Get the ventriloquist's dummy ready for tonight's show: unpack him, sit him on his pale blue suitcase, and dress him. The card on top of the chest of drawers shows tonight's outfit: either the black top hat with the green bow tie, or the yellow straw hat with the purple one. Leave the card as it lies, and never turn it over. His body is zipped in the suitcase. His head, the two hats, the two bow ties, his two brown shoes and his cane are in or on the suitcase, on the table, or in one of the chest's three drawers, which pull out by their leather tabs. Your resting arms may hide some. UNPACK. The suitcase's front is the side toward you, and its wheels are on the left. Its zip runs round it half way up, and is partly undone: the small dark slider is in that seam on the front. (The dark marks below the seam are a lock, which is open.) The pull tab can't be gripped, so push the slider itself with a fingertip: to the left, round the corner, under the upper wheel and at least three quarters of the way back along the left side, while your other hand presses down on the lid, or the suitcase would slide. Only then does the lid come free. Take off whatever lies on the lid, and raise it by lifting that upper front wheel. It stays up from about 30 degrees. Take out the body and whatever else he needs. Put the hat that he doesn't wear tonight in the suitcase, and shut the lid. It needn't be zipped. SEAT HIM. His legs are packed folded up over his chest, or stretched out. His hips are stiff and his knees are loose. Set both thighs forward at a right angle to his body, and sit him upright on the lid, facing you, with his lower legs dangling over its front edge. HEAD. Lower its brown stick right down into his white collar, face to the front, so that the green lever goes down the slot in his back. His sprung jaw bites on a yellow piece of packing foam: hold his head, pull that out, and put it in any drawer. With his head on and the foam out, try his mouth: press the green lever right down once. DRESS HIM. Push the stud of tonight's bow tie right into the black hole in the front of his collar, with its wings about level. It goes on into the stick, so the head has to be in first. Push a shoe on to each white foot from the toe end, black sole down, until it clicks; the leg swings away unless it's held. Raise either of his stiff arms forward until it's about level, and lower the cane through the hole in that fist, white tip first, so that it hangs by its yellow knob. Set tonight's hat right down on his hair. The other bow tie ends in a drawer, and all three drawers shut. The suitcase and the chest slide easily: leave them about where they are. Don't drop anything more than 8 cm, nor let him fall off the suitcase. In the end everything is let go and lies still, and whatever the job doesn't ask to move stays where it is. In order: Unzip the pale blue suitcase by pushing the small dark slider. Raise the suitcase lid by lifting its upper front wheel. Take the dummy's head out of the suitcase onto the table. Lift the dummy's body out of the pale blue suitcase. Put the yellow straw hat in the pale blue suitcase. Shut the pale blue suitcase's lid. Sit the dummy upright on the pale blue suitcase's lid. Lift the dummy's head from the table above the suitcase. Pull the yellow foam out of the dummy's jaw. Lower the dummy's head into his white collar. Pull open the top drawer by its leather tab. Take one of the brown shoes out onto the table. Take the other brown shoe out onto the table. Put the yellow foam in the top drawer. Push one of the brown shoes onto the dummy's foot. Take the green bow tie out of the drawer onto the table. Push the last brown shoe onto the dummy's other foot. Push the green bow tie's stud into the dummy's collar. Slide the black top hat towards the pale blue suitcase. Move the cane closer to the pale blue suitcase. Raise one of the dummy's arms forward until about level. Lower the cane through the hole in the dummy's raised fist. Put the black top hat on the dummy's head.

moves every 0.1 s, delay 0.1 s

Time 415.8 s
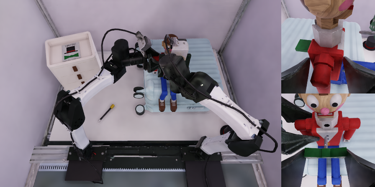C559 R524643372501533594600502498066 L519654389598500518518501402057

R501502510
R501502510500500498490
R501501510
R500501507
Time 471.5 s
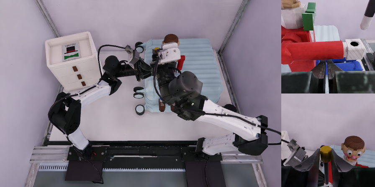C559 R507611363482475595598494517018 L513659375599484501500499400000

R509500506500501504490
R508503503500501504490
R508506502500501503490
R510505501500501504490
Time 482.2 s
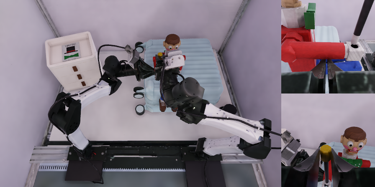C559 R511619362483475595598497517018 L513658375599483500500498400000

R501498498
R501498498
R501498498
R502499498
R502499499
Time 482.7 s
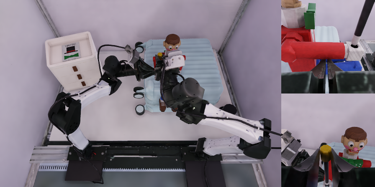C559 R511618362482474595598498518018 L513658375599483500500498400000

R502500500
R502499500
hold
hold
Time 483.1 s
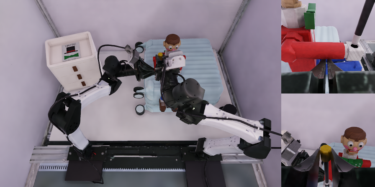C559 R511618362484474595599499517018 L513658375599483500500498400000

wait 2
R500501500
R500502500
R500505500
R499507500
R499509501
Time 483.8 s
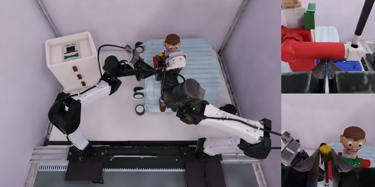C559 R511619362484474595599499517018 L513658375599483500500499400000

R499509501
R499509501
R500509501
R499508501
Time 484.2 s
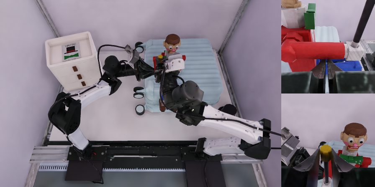C559 R511622362483474595599498517018 L513658375599483500500499400000

R500508501
R500508502
R500507502
R500508502
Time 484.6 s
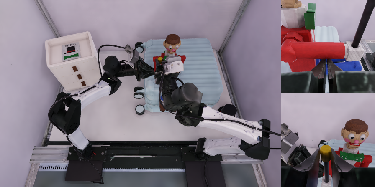C559 R511624362483474595599498517018 L513658375599483500500499400000

R500509502
R500508502
R500508503
R500508503
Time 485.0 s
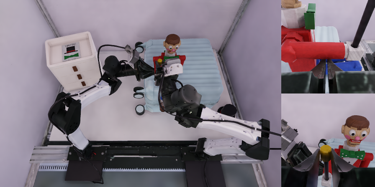C559 R511627362483474595599498517018 L513658375599483500500499400000

R500508503
R499508503
R499508503
R500508503
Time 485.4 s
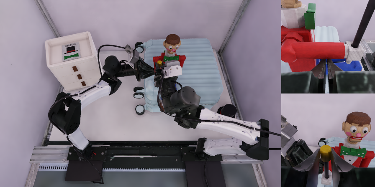C559 R511629362483474595599498517018 L513658375599483500500499400000

R499509503
R499510503
R498509503
R498511504
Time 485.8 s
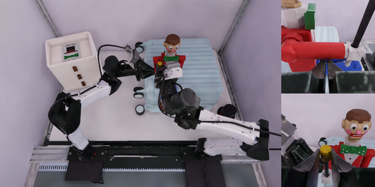C559 R511631362484473595599499517018 L513658375599483500500499400000

R497514504
R496516505
R495518505498500497500
R495520506498500496500
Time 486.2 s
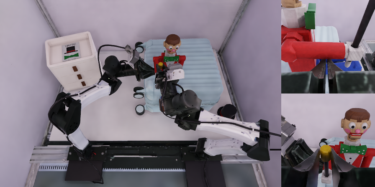C559 R512631362484472595599502517018 L513658375599483500500498400000

R494520506498500495500
R495521506498500496500
R496518506499500497500
R496515506
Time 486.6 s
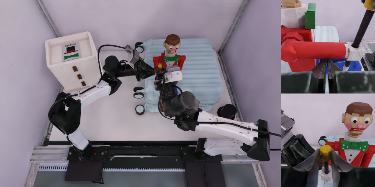C559 R512635362484473595599499517018 L513658375599483500500498400000

R496515505
R497514505
R497514505
R496516506
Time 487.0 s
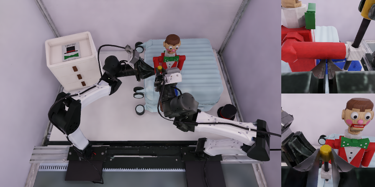C559 R512637362484472595599501517018 L513658375599483500500498400000

R495519506498500497500
R495519506498500496500
R495521506498500496500
R495521506498500496500
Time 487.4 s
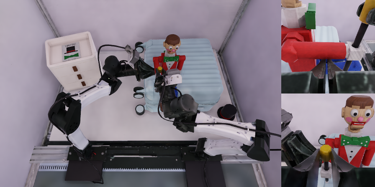C559 R512640363484472595599500516018 L513658375599483500500498400000

R496518506
R496516506
R496515506
R496514506
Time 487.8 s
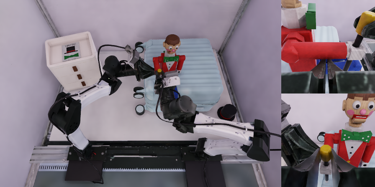C559 R512643363484473595599499516018 L513658375599483500500498400000

R496513505
R495513506
R495513506498499498500
R495513506498500497500
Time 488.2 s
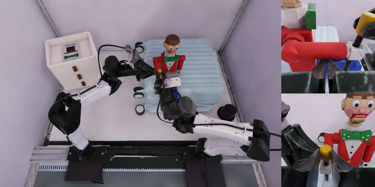C559 R512643363484472595599501516018 L513658375599483500500498400000

R495513506498500497500
R495512506498500497500
R495510505498499497500
R496505503
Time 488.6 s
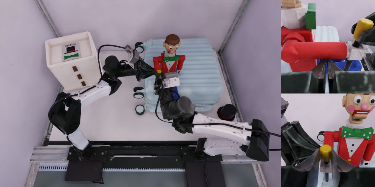C559 R511645364485473595599499516018 L513658375599483500500498400000

R497502501
R497501500
R498500499
R498499499
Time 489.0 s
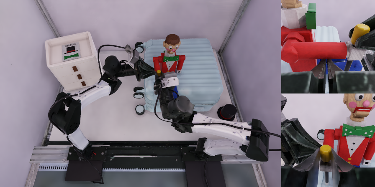C559 R511646364484475595599499516018 L513658375599483501501498400000

R498499499
R498498499
R500500500500500500500
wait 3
R500500500500500500518
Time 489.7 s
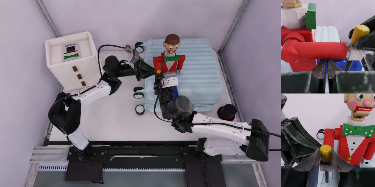C559 R511647364484475596599498516018 L513658375599483501501498400000

R500500500500500500518
R501500500500501500514
R503499500
R504499500
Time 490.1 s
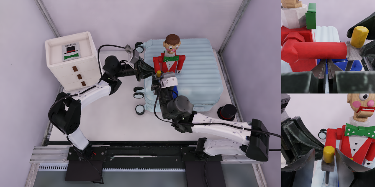C559 R510647364482475595598497518035 L513658375599483501500498400000

R504499500
R504499501
R504499501
R503499500
R502498500
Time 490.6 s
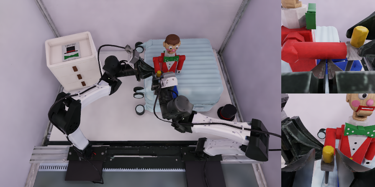C559 R511647365483476595599497517035 L513658375599483500500498400000

R502498500
R501498500
hold
hold
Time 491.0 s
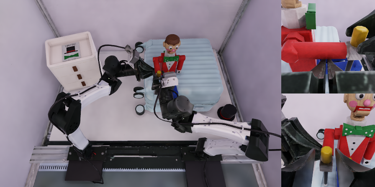C559 R511647365485475596599498515035 L513658375599483500500498400000

hold
hold
R501499494 L498501500
R502498488 L497502500
R504497476 L494505500
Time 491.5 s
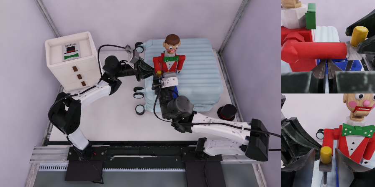C559 R511647364485475596599497515035 L513658375599483500500498400000

R507496466 L491507501
R512495460 L482506501
R516494460 L475505500
R533495472505501495540 L464500500
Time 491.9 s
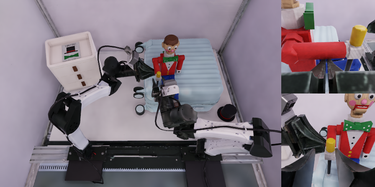C559 R511646354482475595598497518035 L512659374598483499499500400000

R549496483510500489540 L457496500
R567492497518501482537 L453493498497500502500
R570483502525499479511 L452494497496500502500
R560488502529499471507 L452496496495501503500
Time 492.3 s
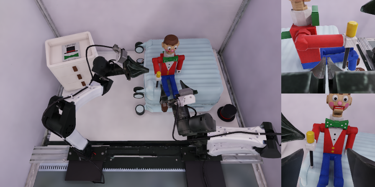C559 R532642349484464592599491513083 L498654375598481500501504400000

R543498497529497463500 L453499496494502503500
R527516495523497456500 L468504497493502503500
R515532497515498451500 L482509496492502502500
R509549508499499456500 L494512496492502502500
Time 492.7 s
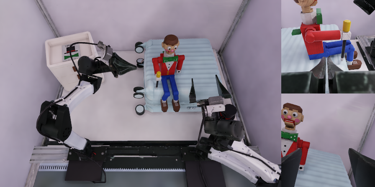C559 R557638347487443581594468492084 L487650376598482500501506400000

R507560519486498464500 L497512497492501502500
R511565526475496479500 L497511499492500502500
R517566527471494493500 L497511501492499501500
R524560518470493506500 L497510501493499501500
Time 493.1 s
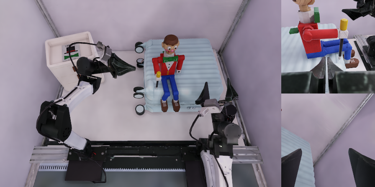C559 R573651352490456589572435476084 L486651374598482499499504400000

R530556513471494515500 L499507501495499501500
R534555504472495524500 L499503501497499501500
R533553497473495531500
R531553494477493535500
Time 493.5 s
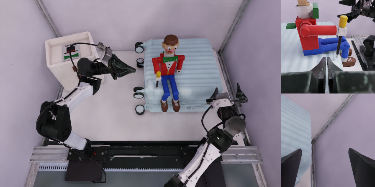C559 R590665353504480598580441485084 L486653374599483499499499400000

R532552493480492537500 L500501502
R532552496484491534500 L500501503
R531550498488491529500 L500500503
R529551500491492522500 L500500502
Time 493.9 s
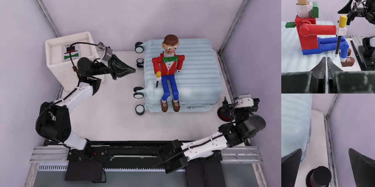C559 R606683351507501600596473493084 L486653374599484499499497400000

R528551500493494516500 L500500502
R525553499495496510500 L500499502
R523555499495496506500 L500499502
R516556499496496503500
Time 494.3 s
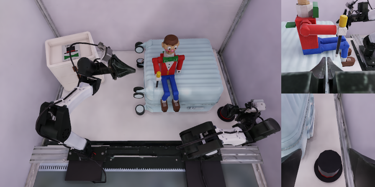C559 R616703351504512599600496497084 L486653374599484499499498400000

R510560499496496503500
R503551499497496501500
R498542498498496499500
R498521499500497497500
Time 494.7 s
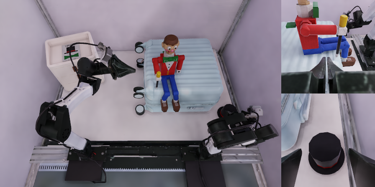C559 R619722350500518598600504499084 L486653374599484500499499400000

R498508499501497496500
R497500500502498497500
R496498500
R495498500
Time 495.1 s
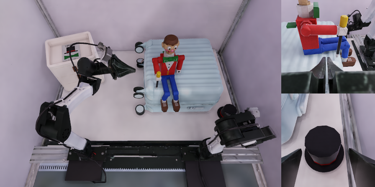C559 R620724350500518598600499500084 L486653374599484500500499400000

R494500499
R494500499501498502500
R495499500
R495499500
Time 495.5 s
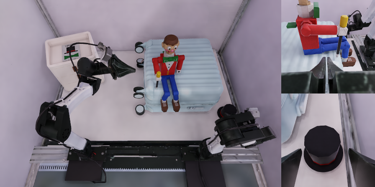C559 R619725350500518598600498500084 L486653374599484500500499400000

R496499501
R498499500
hold
hold
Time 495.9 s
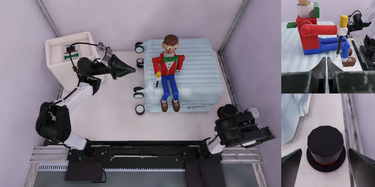C559 R618725350498517598600501502084 L486653374599484500500499400000

R501498501
R502498501
R503498501
R503505505
R502512510
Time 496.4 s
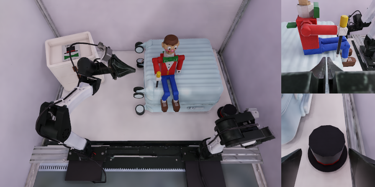C559 R618725350498517598600500502084 L486653374599484500500499400000

R502520514
R499527516
R503522514499503499500
R507515511500504497500
